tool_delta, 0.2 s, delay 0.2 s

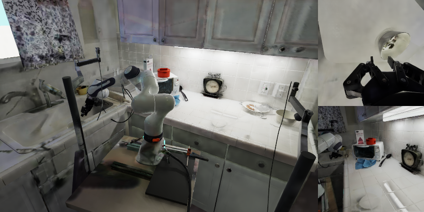R -666 760 1371, -47 85 -22, -14 -32 -94, 49. Camera 676, 0 44 90, 100 0 0

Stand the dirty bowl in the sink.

R483498453499500500521
